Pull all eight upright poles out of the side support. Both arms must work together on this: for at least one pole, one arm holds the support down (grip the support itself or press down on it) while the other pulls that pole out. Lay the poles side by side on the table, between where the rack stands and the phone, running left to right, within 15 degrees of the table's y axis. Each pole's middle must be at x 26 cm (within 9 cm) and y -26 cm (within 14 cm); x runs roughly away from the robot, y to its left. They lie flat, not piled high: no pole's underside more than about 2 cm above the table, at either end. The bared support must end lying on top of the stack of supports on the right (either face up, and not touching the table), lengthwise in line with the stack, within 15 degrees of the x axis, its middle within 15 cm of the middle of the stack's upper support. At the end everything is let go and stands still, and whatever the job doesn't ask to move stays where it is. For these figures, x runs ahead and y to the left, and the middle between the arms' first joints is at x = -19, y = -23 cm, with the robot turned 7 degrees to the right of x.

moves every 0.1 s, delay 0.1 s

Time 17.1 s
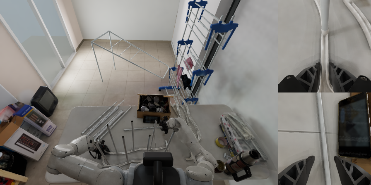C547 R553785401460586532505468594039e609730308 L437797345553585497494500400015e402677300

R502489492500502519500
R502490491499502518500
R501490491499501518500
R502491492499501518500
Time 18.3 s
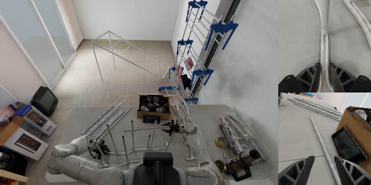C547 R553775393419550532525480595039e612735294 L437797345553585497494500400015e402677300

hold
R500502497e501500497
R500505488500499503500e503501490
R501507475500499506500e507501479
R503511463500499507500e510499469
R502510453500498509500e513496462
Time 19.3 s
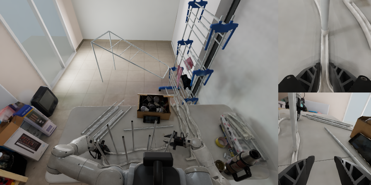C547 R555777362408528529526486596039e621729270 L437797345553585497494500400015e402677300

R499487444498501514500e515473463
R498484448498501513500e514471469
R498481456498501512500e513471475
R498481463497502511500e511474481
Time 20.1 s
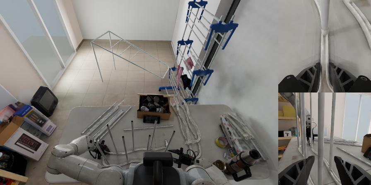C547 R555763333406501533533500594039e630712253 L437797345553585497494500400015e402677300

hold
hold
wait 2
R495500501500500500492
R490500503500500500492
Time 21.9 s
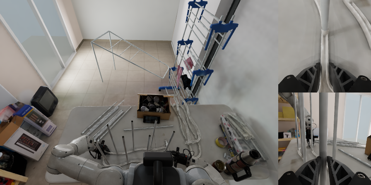C547 R548763335406500533533500594012e628715253 L437797345553585497494500400015e402677300

R500498500500500500489
R500496500500500500489
R500493500
R500490500
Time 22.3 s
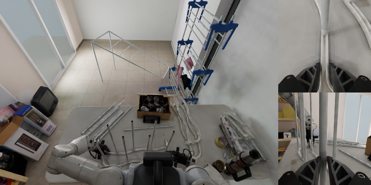C547 R548762335406500533533500594012e629714253 L437797345553585497494500400015e402677300

R500487500
R500486500
R500492500
R500498500
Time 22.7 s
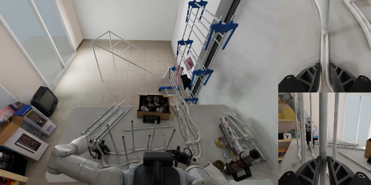C547 R548757335406500533533500594012e631711253 L437797345553585497494500400015e402677300

hold
hold
R502499506498500498490
R503499512497500496490
R503497515498500495490
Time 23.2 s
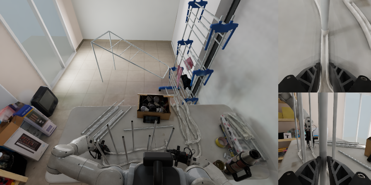C547 R548758337406504533533502594012e632710254 L437797345553585497494500400015e402677300

R502496516498500494490
R502496516498500494490
R502496515499500495490
R502498514499500495490
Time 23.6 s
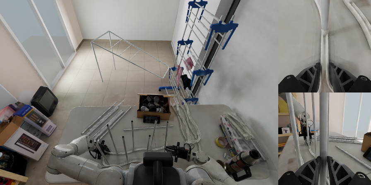C547 R549757343406513533533502594012e634708258 L437797345553585497494500400015e402677300

R502499515498500494490
R502499515498500494490
R501498515499500494490
R501499515499500495490
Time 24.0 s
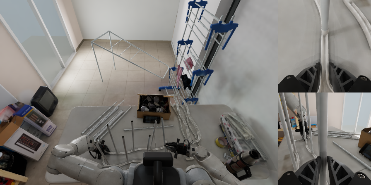C547 R550757349408522533534503594012e635707262 L437797345553585497494500400015e402677300

R500500515499499494490
R501502515499499492490
R501501515500500492490
R499500515500500492490
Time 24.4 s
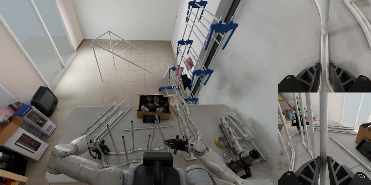C547 R550758354411533532534501594012e635708266 L437797345553585497494500400015e402677300

R498501514500499492490
R498501515501498492490
R498502515500499491490
R499502515500499491490
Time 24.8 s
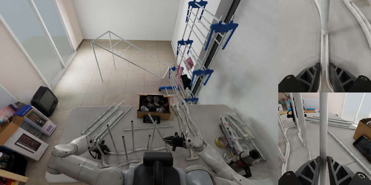C547 R550760360416545530533497594012e635710271 L437797345553585497494500400015e402677300

R498502515501499492490
R498503515501499491490
R498504514501498491490
R497502514501498492490
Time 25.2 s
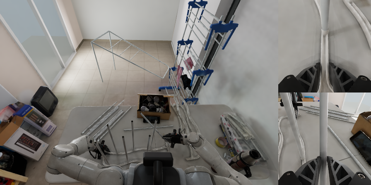C547 R549763365422555529530492595012e633714277 L437797345553585497494500400015e402677300

R497504514501499491490
R497505514502499491490
R497505514502498491490
R498505514501498491490
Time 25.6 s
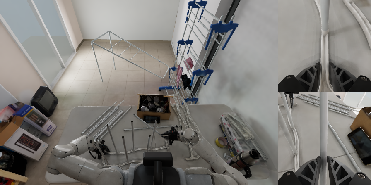C547 R548766370430565529527486595012e630717283 L437797345553585497494500400015e402677300

R497504514501498491490
R497505513501498491490
R497506513501498492490
R498506513501499492490
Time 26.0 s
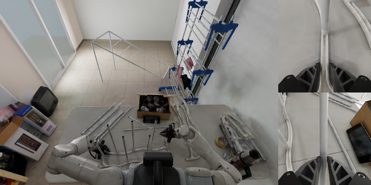C547 R548768376439574528522481596012e627719291 L437797345553585497494500400015e402677300

R498507513501499491490
R497507512501498491490
R497507512501498492490
R497507513502498492490
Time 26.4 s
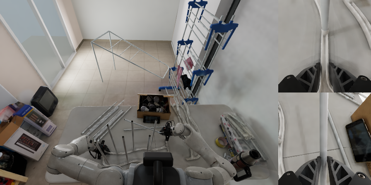C547 R547772380448581529518477596012e624721298 L437797345553585497494500400015e402677300

R497507512501498491490
R497507512501498491490
R498507513501498492490
R498508511501499492490
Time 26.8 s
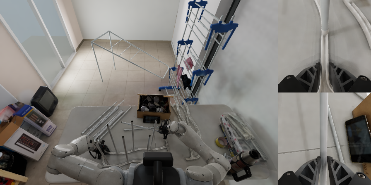C547 R546775385458586529512473596012e620721305 L437797345553585497494500400015e402677300

R498508512501499491490
R497508511501498492490
R498508512501498492490
R498509511501499491490
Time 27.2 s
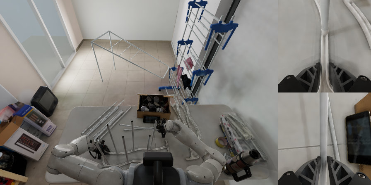C547 R545779390469590530506470595012e616721311 L437797345553585497494500400015e402677300

R498508511501499492490
R498509511501498492490
R499510511501498492490
R498509510501498492490
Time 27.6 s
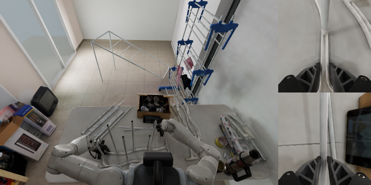C547 R544783394479593532500468595011e611721317 L437797345553585497494500400015e402677300

R499509511501499492490
R498510511501499492490
R498510510501499492490
R499510510501498492490
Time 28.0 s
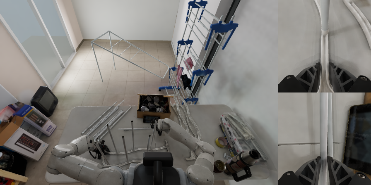C547 R544788398489594533495466594011e605721322 L437797345553585497494500400015e402677300

R499510510501498493490
R499507507500499495490
R500504504500500496490
R501507503e493507499
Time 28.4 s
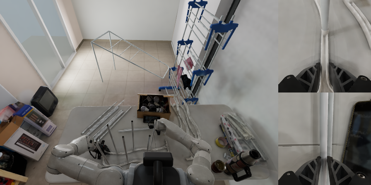C547 R543791401496594534491466594011e601721325 L437797345553585497494500400015e402677300

R500511501e494510496
R499513498
R500509500
R500504501500500500514
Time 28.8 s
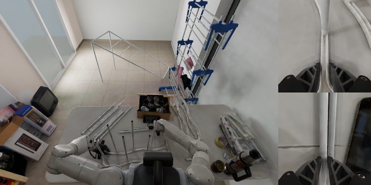C547 R543795401497594534491466594011e599723324 L437797345553585497494500400015e402677300

R500501501500500500508
R499500501500500500505
hold
R500494499
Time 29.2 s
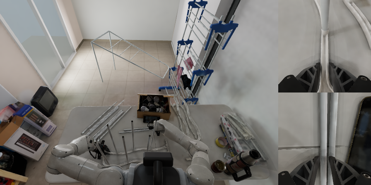C547 R543795401497594534491466594020e599723324 L437797345553585497494500400015e402677300

R501489497
R502486496500500508520
R502486495499500517520
R506488494499501519511
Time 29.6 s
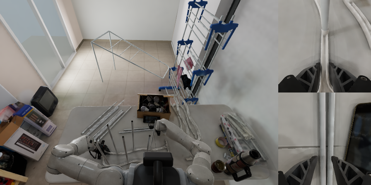C547 R543790399485593532494466594038e604723320 L437797345553585497494500400015e402677300

R505488493499500519500
R504488493499500519500
R505488494499501518500e512508477
R505489494498501518500e510508478
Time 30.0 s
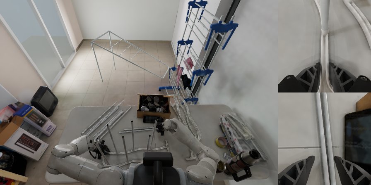C547 R544785397460586531503468595039e612725311 L437797345553585497494500400015e402677300

R505489493498501519500
R507489494499501519500
R507490494498501518500
R507491494498501518500
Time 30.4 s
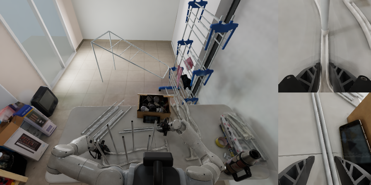C547 R545779394436572528512473596039e615727304 L437797345553585497494500400015e402677300

R506490494498501518500
R507491493498501518500
R506490494498501518500
R507490493498501518500
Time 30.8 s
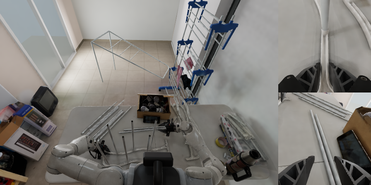C547 R546774391419552526519481596039e616729299 L437797345553585497494500400015e402677300

R506490494498500519500
R504496496498500511500
R502501500
hold
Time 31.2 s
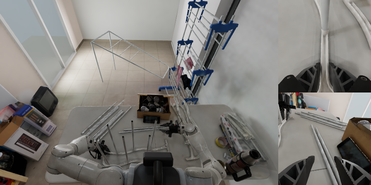C547 R548771390411539525522486597039e616731296 L437797345553585497494500400015e402677300

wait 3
R492500488499498503500e500502493
R476498459498493512500e500508479
R461495428496489521500e500512462
R460489414495489526500e499511452
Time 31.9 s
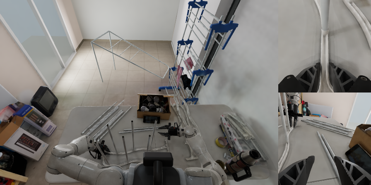C547 R539768375404523516515492599039e616733290 L437797345553585497494500400015e402677300

R469483421495491524500e499507455
R483487448496495515500e500502469
R494495479499498506500e501500486
R500499495
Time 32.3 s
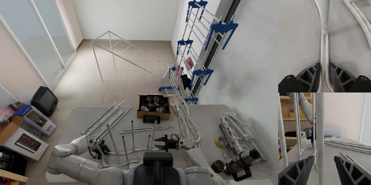C547 R531763352400500507507500600039e616735277 L437797345553585497494500400015e402677300

hold
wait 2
R496500500500500500492
R491500500500500500492
R492500500
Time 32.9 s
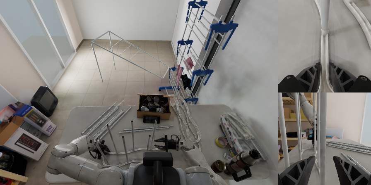C547 R530763352400500507507500600033e616735277 L437797345553585497494500400015e402677300

R492499501500500500493
R491499502500500500494
R489499501
R491499501
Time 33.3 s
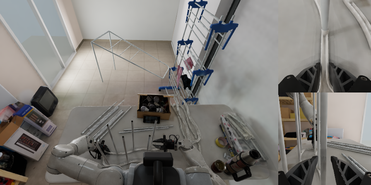C547 R527763352400500507507500600027e614736277 L437797345553585497494500400015e402677300

R492499501
R494499501
R496499501
R498499500500500500473
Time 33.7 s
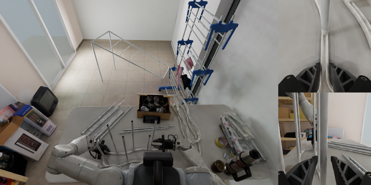C547 R525763353400500507507500600027e613737277 L437797345553585497494500400015e402677300

R498499500500500500473
R499499500500500500488
R499499500500500500489
R499497500500500500489
R499496500500500500489
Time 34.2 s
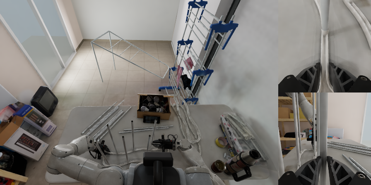C547 R524763353400500507507500600012e614737277 L437797345553585497494500400015e402677300

R500492500
R500489500
R500486500
R501486500
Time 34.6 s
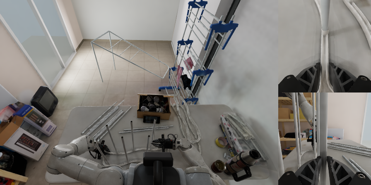C547 R524759353400500507507500600012e614736277 L437797345553585497494500400015e402677300

R501491500
R501498500
hold
hold
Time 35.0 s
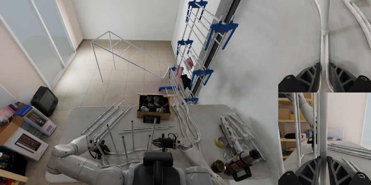C547 R524757352400500507507500600012e616735277 L437797345553585497494500400015e402677300

hold
R500499506501501494490
R500498512502502488490
R499495515503501486490
R499496515503501486490
R498498515503501487490
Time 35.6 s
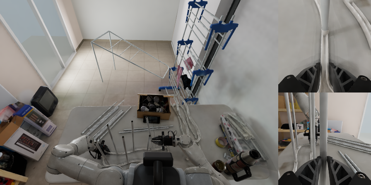C547 R524757358402519510510496599012e618733281 L437797345553585497494500400015e402677300

R498500514502500487490
R498502513502500487490
R498503514503501487490
R498504513503501488490
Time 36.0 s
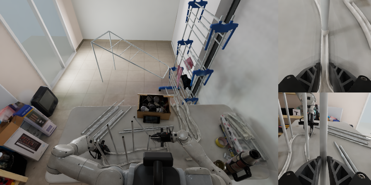C547 R524759364408538512510491599012e619731286 L437797345553585497494500400015e402677300

R498503513503500488490
R498504513502500488490
R497504513502500488490
R497505512503500488490
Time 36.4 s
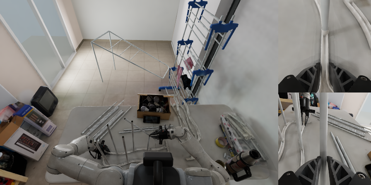C547 R524763369417554515509486599012e618730293 L437797345553585497494500400015e402677300

R497505512503500489490
R498506511502501489490
R498507511502501489490
R497507511502500489490
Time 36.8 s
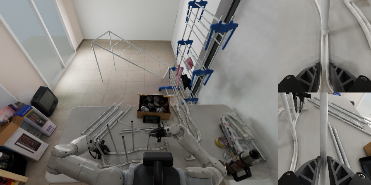C547 R523766374428566519508481598012e616729299 L437797345553585497494500400015e402677300

R497508511502500489490
R498508511502500489490
R498509510502500490490
R498508511502500490490
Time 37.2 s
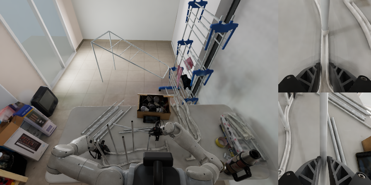C547 R523770378439576521505477597012e613728306 L437797345553585497494500400015e402677300

R499509510502500489490
R498509511502500489490
R498510510502501490490
R499509510502501490490
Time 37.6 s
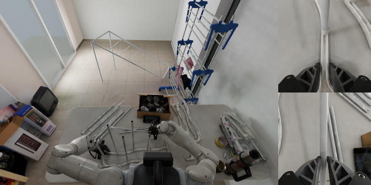C547 R522774382452584525502473596012e609726313 L437797345553585497494500400015e402677300

R499510509501500490490
R498510510501500490490
R499510510502501490490
R499510509502501490490
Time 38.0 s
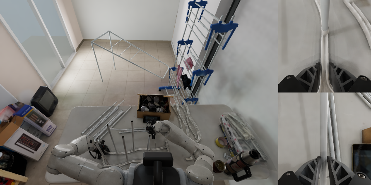C547 R522779386466590528499470595012e604725319 L437797345553585497494500400015e402677300

R499511509502500490490
R499511509502500490490
R500511508501501490490
R499511508501500491490
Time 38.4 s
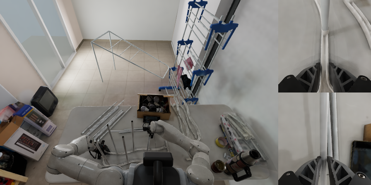C547 R522784390479593530496468595012e598724324 L437797345553585497494500400015e402677300

R499511509502500491490e482502508
R500511508501501491490e481504507
R498513506500501492490
R500513507501501491490
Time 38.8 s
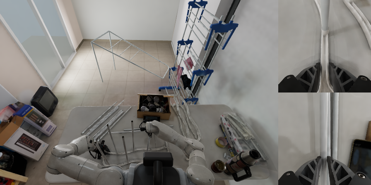C547 R522789393491594533492467594012e591724327 L437797345553585497494500400015e402677300

R500508506501501494490
R500509503
R501511502
R500512499e494512492
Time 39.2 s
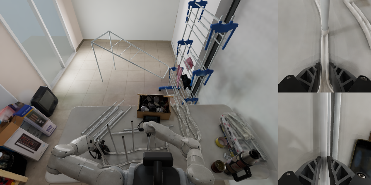C547 R522793395496594534491466594012e587725328 L437797345553585497494500400015e402677300

R499509499e494512491
R499506498499500500514
R499502499500500500508
hold
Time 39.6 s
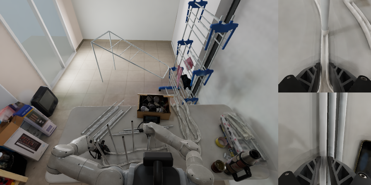C547 R522795394497594534491466594020e586728326 L437797345553585497494500400015e402677300

hold
R500494498e499505496
R500489496e501504496
R497488492498499509520
